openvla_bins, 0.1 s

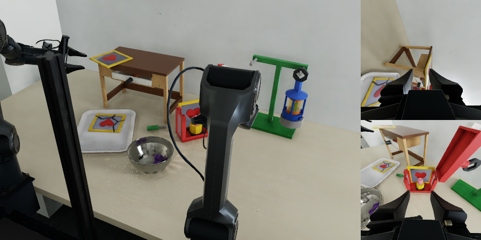R 90 -13 1067, -30 1 95, 94 -18 30, 49. L -355 -212 1255, 78 -1 63, 28 -89 -36, 39. Camera 706, 0 -84 -54

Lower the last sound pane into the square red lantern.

128 128 128 128 128 128 128 128 128 127 128 128 128 103
